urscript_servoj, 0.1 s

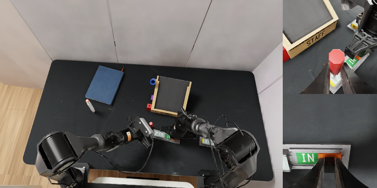R joints 35 105 -46 2 40 44, 207 -147 28, -9 1 -100, -19 -98 1, 13. L joints -52 99 -29 11 -33 -15, 226 -17 118, 43 -72 -55, -79 -59 15, 14. Camera -15 18 1012, 41 2 -91, 5 -100 1
servoj([0.6155, 1.8255, -0.7988, 0.0393, 0.6913, 0.7747]) # right
rq_move(221) # right
servoj([-0.9114, 1.7276, -0.4997, 0.1889, -0.5747, -0.2594]) # left
rq_move(220) # left

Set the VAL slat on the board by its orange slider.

rq_move(255) # right
servoj([-0.8655, 1.6115, -0.6350, 0.0510, -0.2742, -0.1052]) # left
rq_move(255) # left
